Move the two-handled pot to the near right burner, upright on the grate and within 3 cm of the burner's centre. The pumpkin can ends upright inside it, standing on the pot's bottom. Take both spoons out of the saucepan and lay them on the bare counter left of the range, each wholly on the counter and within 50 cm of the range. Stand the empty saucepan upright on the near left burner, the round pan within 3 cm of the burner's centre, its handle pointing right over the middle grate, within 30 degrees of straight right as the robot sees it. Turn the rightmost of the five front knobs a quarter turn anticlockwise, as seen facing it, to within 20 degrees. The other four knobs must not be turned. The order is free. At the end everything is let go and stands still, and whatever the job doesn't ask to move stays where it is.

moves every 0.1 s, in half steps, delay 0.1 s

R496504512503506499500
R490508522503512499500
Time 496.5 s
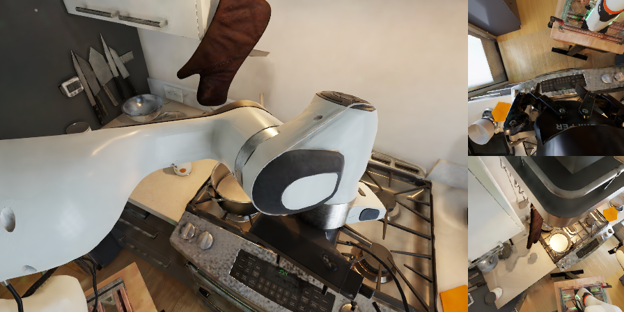C545 R529629293498597478424513564088e419559265

R479518548508526498492
R470528572511536497492
R462534586514544496487
R461538593515546494495
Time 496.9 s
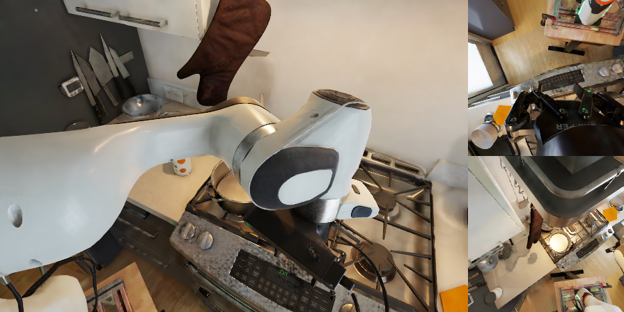C545 R526631301496598482434511575080e419559266

R471530571512536495495
R470532568512538495494
R468532571512542495494
R473526558512534495500
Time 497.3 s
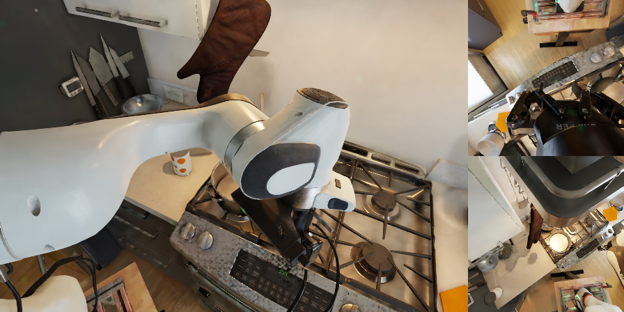C545 R522635312494599488450508586068e418559267

R467528564512536495495
R465530572513540493494
R468524560512534495495
R463526564512536495494
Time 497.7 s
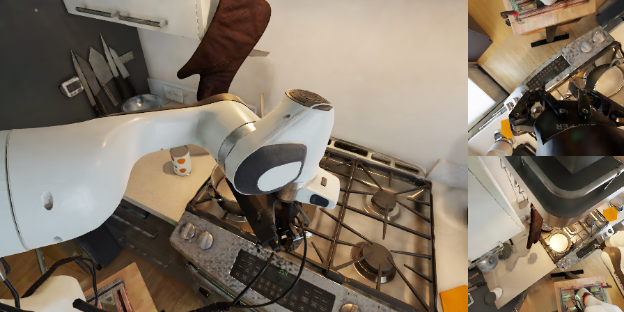C545 R518640323494600494468504595063e418559267

R460528569513540493494
R465522556512534495500
R462524561513536493495
R459526567515540494495
